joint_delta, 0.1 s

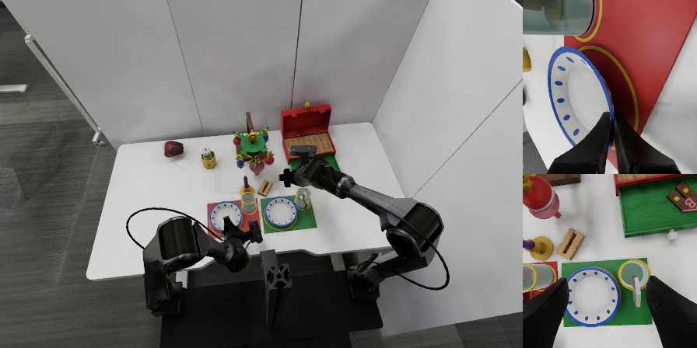R joints 40 85 -59 -20 45 52, 305 -130 193, 47 8 -88, 0 -100 -8, 70. L joints -78 110 -34 71 47 -63, 212 110 28, 67 20 -71, -68 -21 -70, 3. Camera -181 10 975, 55 -2 -84, -7 -100 -1

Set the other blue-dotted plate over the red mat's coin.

R500500500500500500501 L504500499493497507512
